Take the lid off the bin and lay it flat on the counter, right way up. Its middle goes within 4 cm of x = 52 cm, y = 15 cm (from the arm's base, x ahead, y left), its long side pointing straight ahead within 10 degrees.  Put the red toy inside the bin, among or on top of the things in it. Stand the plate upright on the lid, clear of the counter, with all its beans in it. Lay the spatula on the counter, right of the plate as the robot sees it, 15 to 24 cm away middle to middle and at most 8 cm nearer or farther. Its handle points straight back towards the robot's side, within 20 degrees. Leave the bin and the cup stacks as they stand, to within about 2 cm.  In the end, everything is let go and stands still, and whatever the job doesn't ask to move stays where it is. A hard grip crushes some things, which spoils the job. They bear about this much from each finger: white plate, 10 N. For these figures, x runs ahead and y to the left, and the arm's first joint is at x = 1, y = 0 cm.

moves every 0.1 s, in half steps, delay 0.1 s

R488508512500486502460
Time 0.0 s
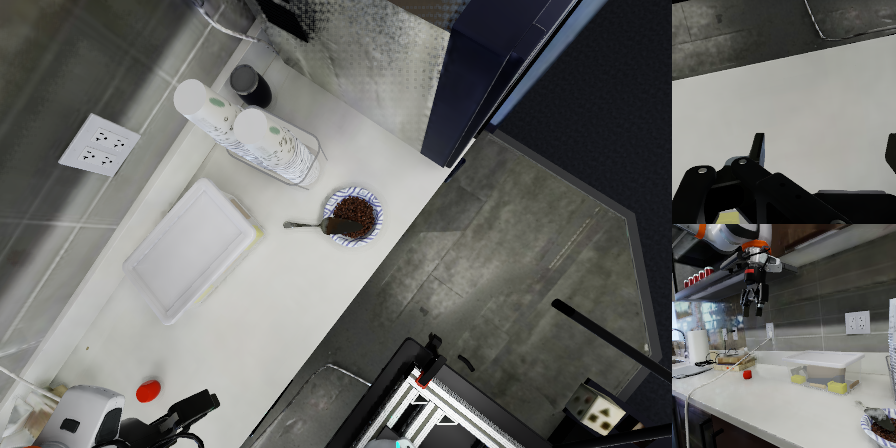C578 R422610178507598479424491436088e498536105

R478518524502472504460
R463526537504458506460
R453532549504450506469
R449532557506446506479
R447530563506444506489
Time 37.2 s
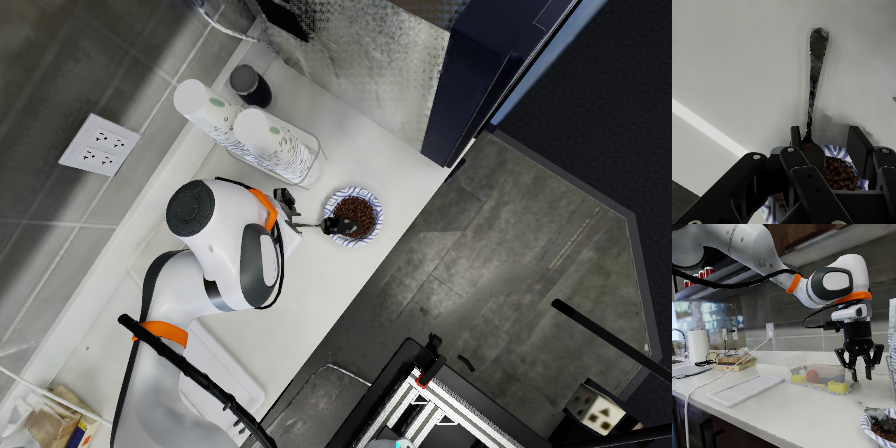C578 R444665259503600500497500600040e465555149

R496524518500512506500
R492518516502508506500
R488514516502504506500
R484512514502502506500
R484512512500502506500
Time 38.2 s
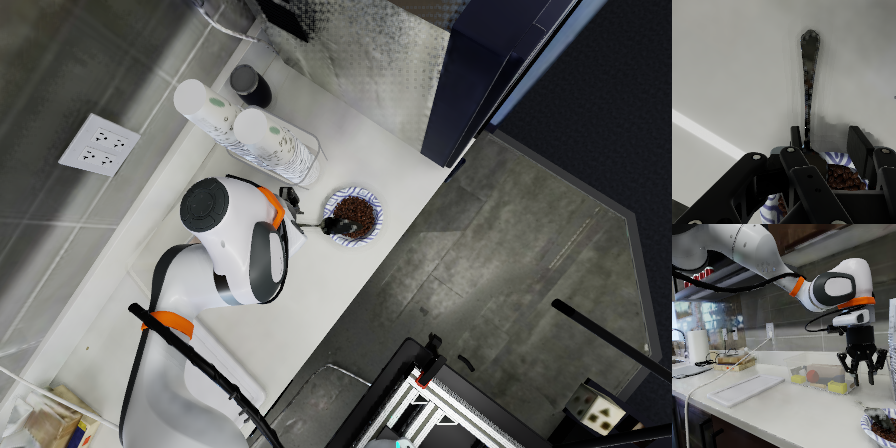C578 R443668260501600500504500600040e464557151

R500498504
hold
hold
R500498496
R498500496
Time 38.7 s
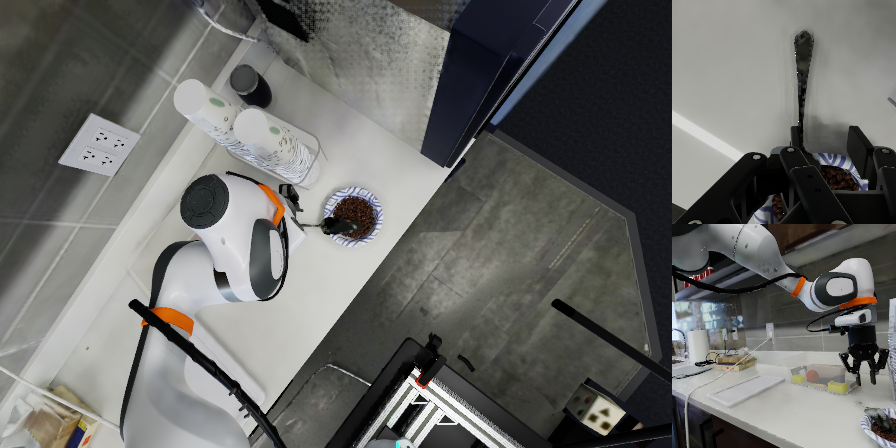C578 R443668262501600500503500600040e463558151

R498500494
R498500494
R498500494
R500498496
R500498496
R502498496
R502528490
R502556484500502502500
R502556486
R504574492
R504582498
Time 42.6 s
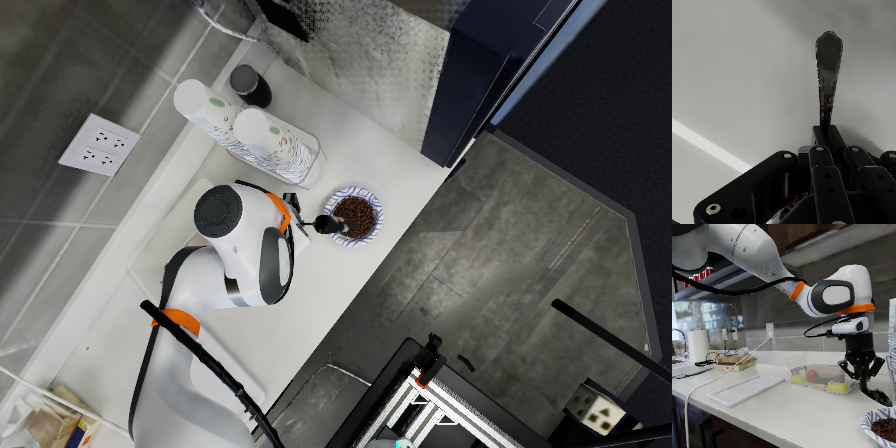C578 R443672259499600500503500600007e463557151

R504494500
R500494502
R498496504
R498496504
R498498502
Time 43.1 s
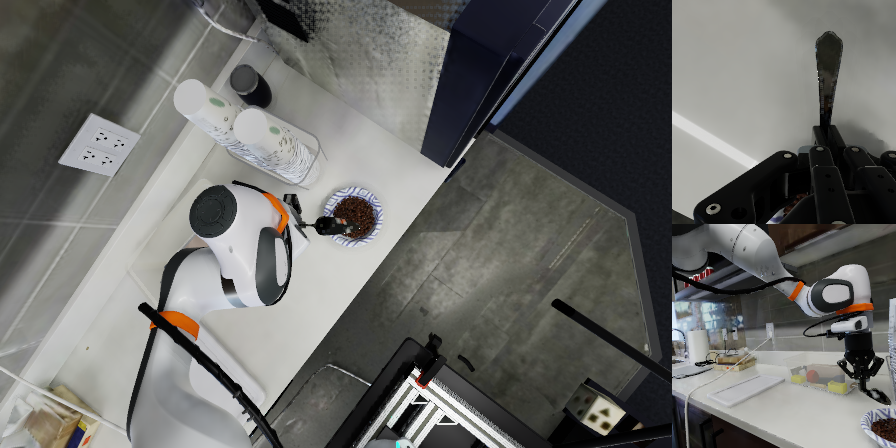C578 R443671259501600500504500600007e463557151

hold
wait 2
R494500486500486502493
R489500472498472502493
R481500454498456502493
R475500439498448504493
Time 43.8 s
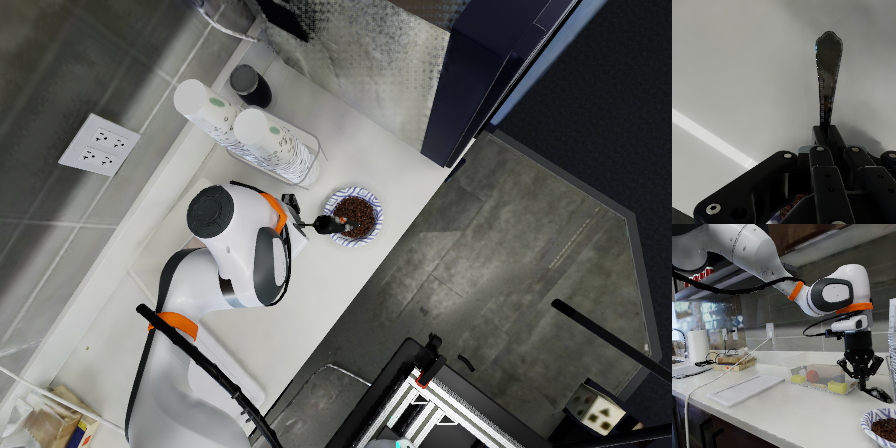C578 R442671256501600499492501600007e464556149

R473500429498442506493
R473500429500440506493
R475500431502440506493
R475500433502440506493
R475500433504440508493
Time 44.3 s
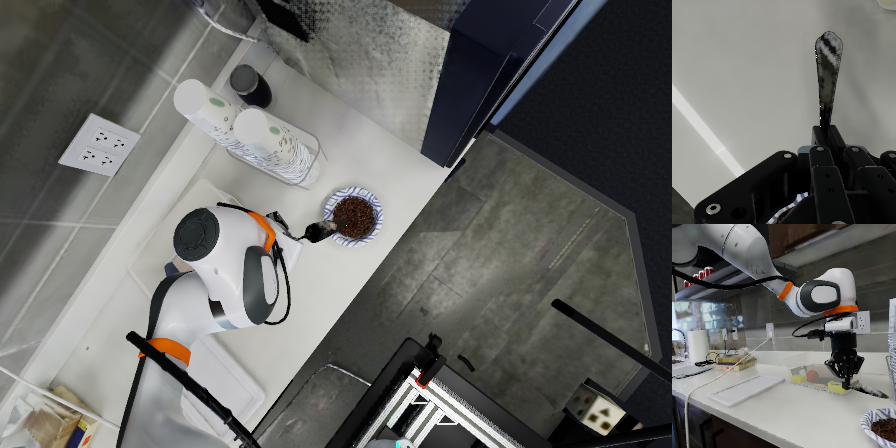C578 R437671246501600496461504592007e466552145

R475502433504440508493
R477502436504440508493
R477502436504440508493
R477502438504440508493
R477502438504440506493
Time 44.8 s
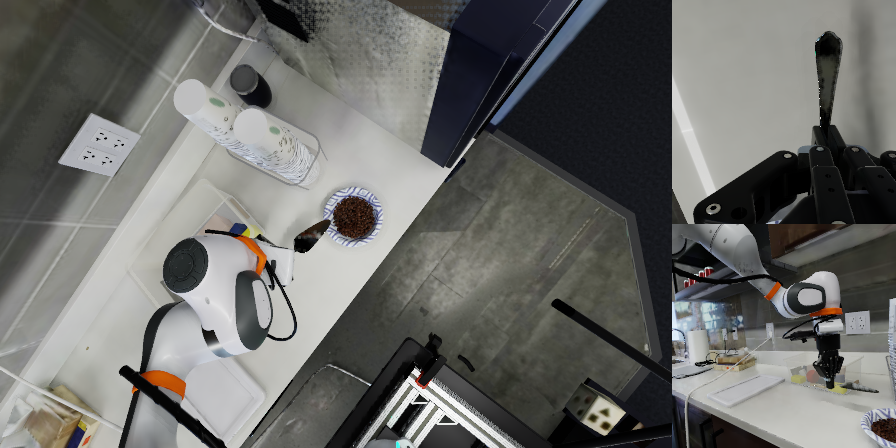C578 R433671235500600495431504573007e469548140

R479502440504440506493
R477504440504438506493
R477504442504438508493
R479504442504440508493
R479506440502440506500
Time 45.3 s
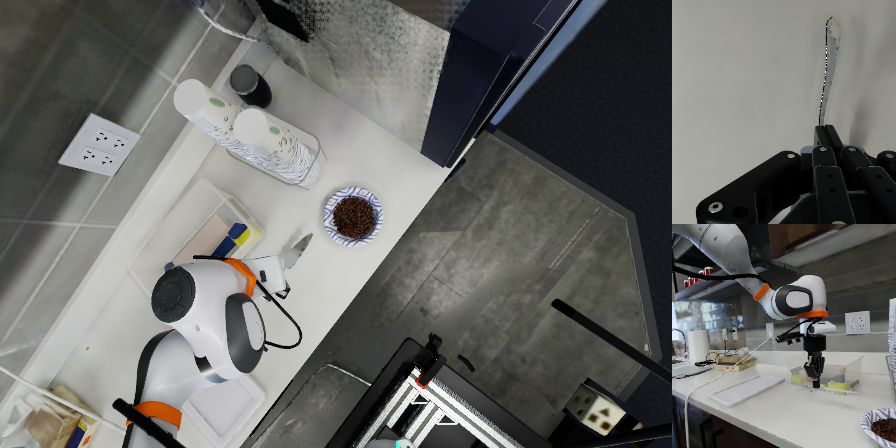C578 R428672223500600493409503540000e471545135

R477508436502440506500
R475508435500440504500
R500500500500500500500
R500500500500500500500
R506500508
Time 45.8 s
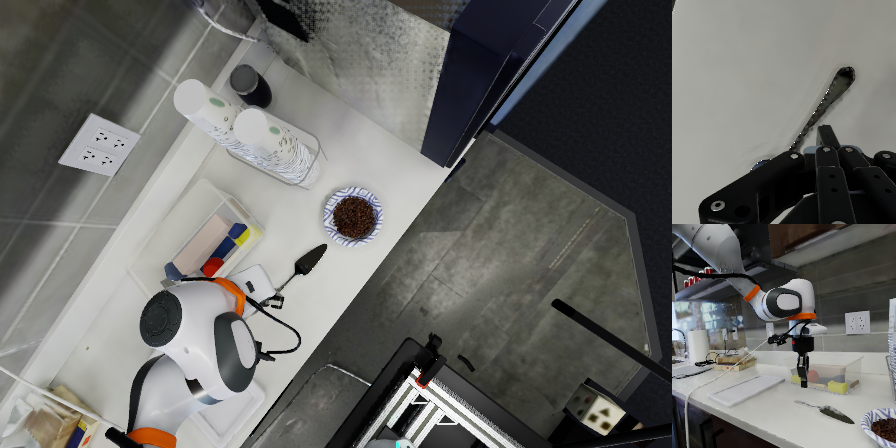C578 R426672217501600492403503525000e473544132

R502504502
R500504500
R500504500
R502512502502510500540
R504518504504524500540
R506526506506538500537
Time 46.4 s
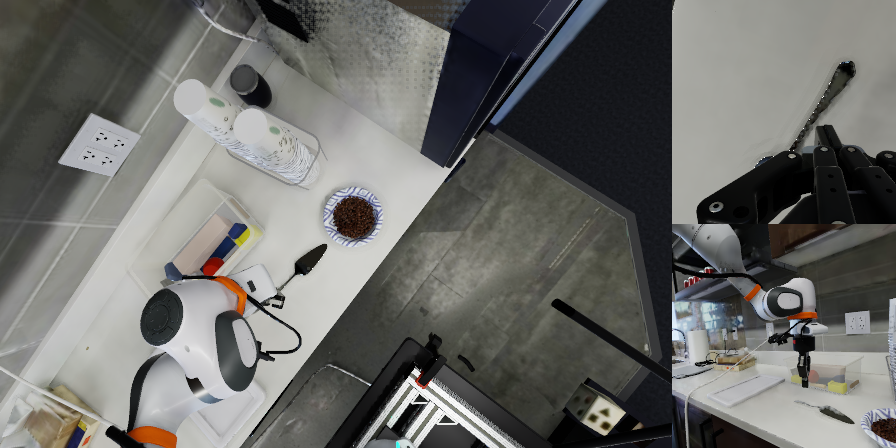C578 R426672217501600492404504529012e473544133

R508534508508546500527
R508540510510550500518
R506544510512552500508
R502544510512554500500
R502544508512554500500
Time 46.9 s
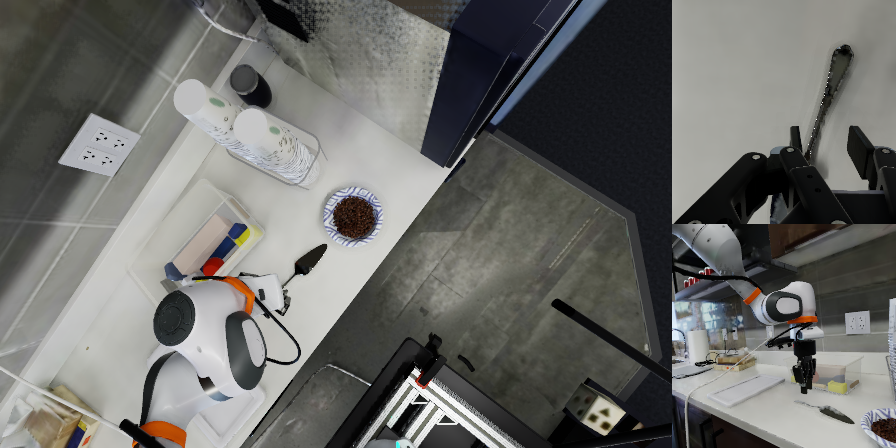C578 R428676219501600495417504556040e472544134

R500556508510544500500
R500566506508532502500
R500568506506520502500
R498564506506512502500
R494546506504508504500
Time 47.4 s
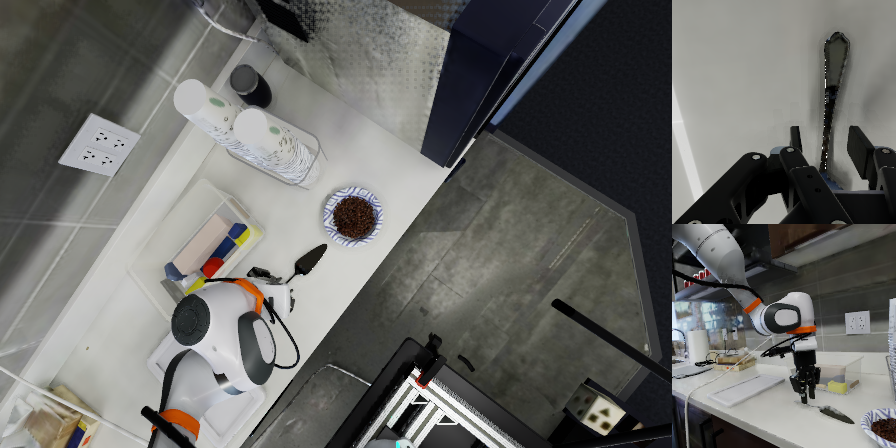C578 R429686219502600498429503571040e469546136

R492528504504506504500
R490516504504504506500
R488510504504504506500
R488508504504504506500
R488508504504504506500
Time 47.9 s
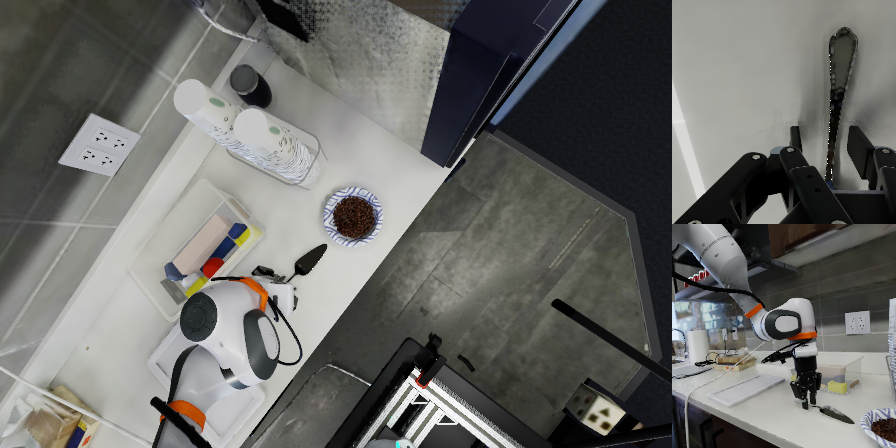C578 R429687219502600498430502571040e467548137

R492512502502502504460
R496512500502502502460
R500510500500500502463
R502506500500500500473
R502504500500498500484
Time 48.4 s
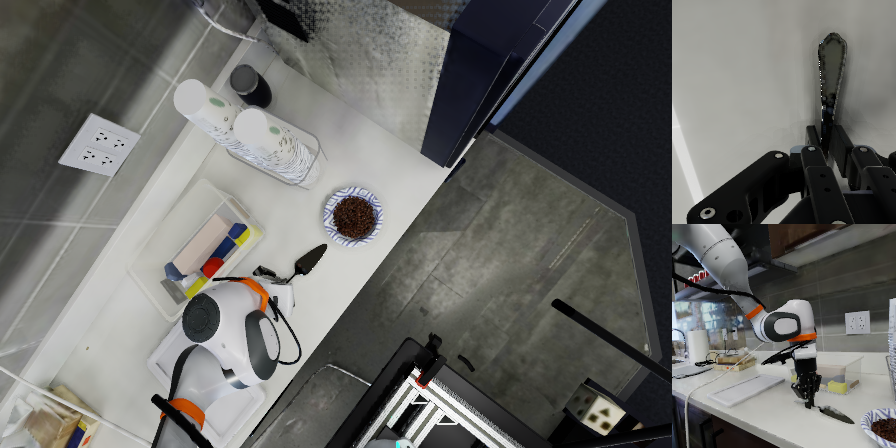C578 R428689220500600499431501573007e466548137

R502502500500498500493
R502502500500498500493
R502502500500498500493
R502480500
R502460500
R502440500
R502422498
R504432494
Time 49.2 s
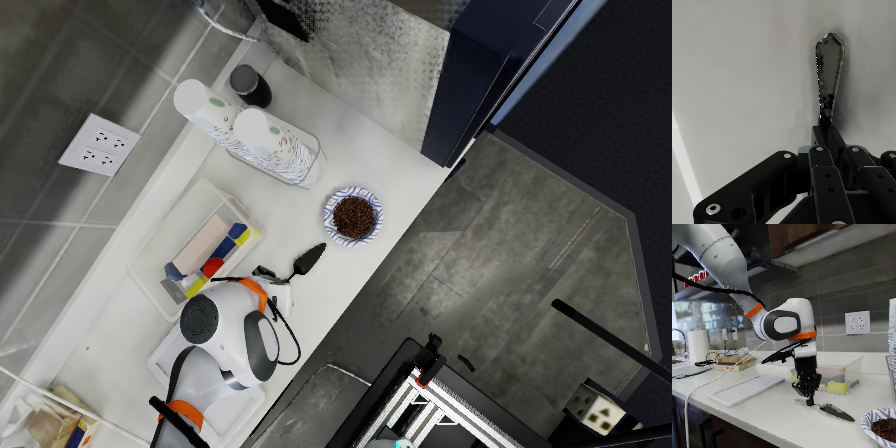C578 R427685220499600500431499573007e467547136

R508448494
R510466494
R512480492
R512486492498500494493
R512486492
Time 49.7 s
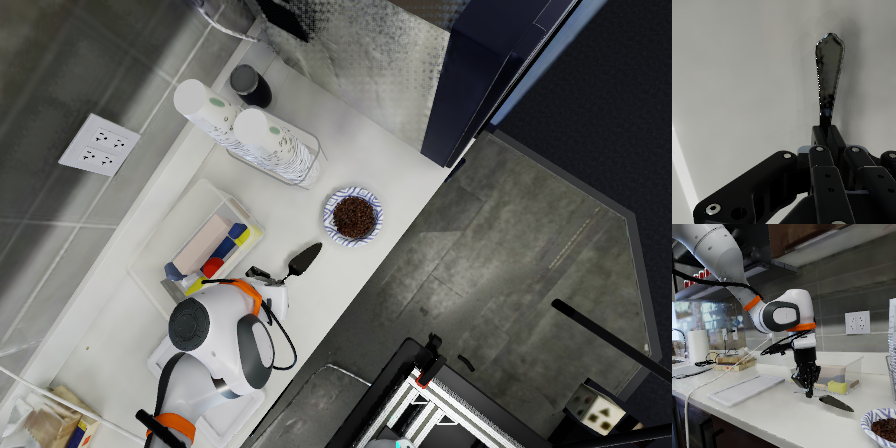C578 R427680220499600500431499572007e470545134

R510484494
R506486496
R502490498
R500496498
hold
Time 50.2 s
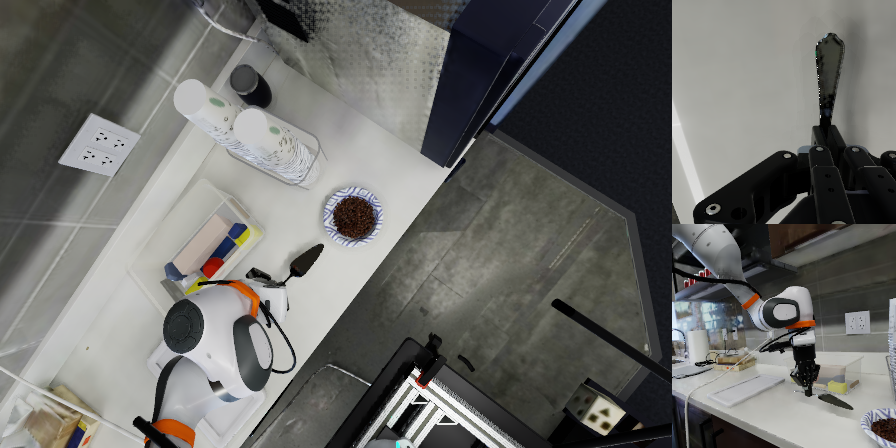C578 R428678220500600500431500572007e471544133

hold
R500504500
R500504500
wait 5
R496502492500486500493
R490502482500472500493
R487502472500458502493
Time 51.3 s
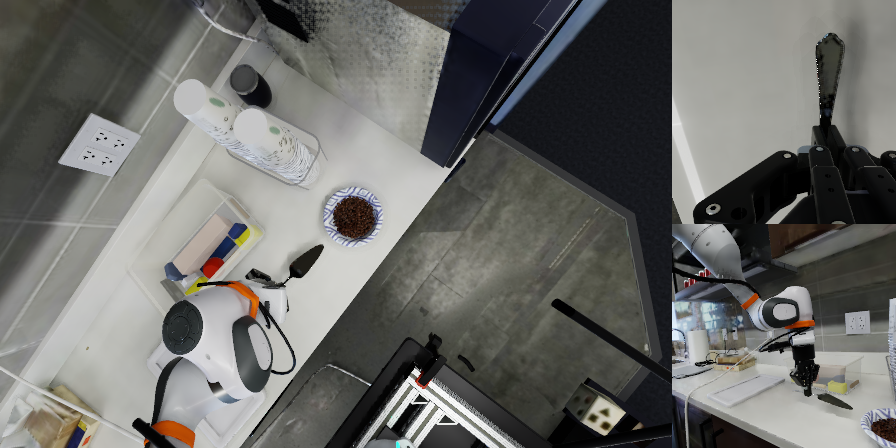C578 R428679218501600499427501568007e471544132

R483500466500450502493
R483496462502444504493
R481492462502442504493
R483490462502442504493
R483490464502442506493
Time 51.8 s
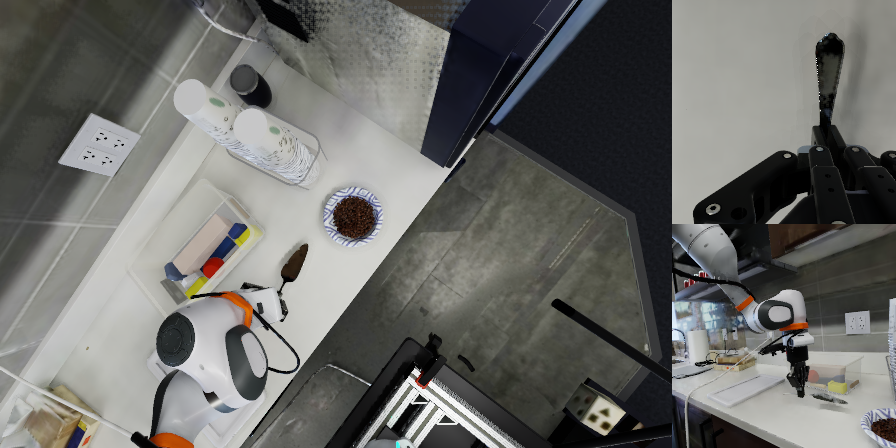C578 R425679211502600498409503541007e472543131

R483492466504442506493
R483492468504442506493
R485494468504442506493
R485492468502442504493
R483492466502442504493
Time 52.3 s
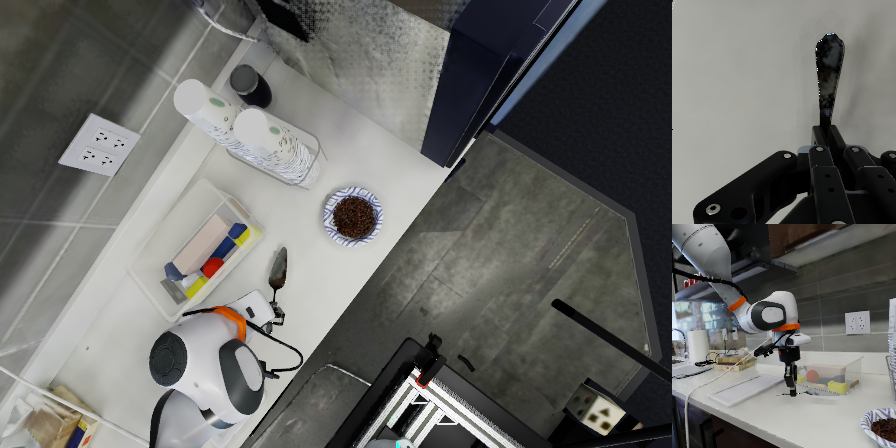C578 R422679205502600498401502511007e474542128

R481492462504442506493
R477492458504442506493
R477494452504442506493
R477494452502442506493
R477492452502442506493
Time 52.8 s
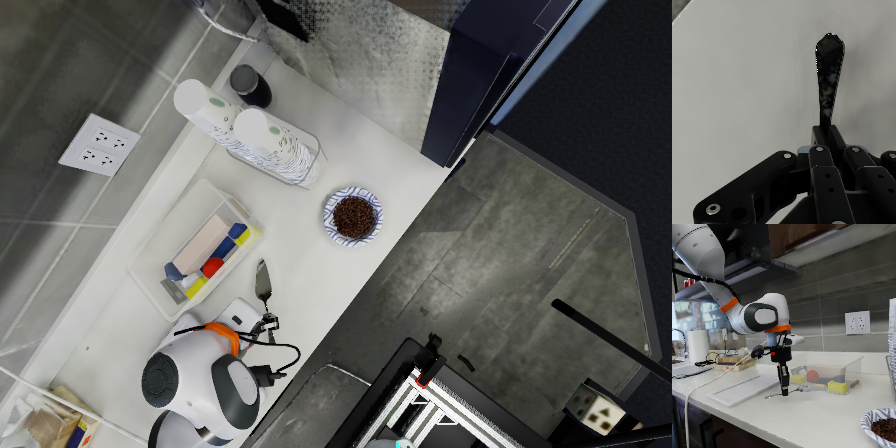C578 R418680196502600498404501473007e475541125

R479492458504442504493
R481492460504442504493
R481494462504442506493
R481494462502442506493
R483496466502442506493
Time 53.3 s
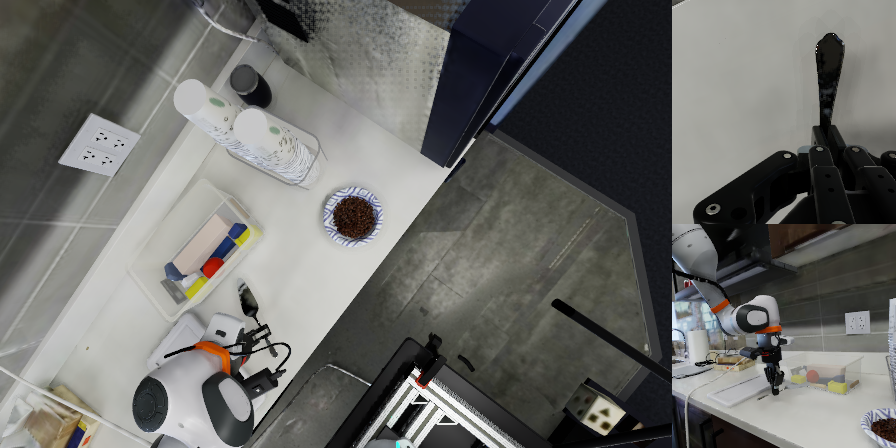C578 R415680189502600498417501445007e476540123

R483498470502442506493
R483504474504442506493
R483508476504444506493
R486518482504460506493
R488522488504474506493
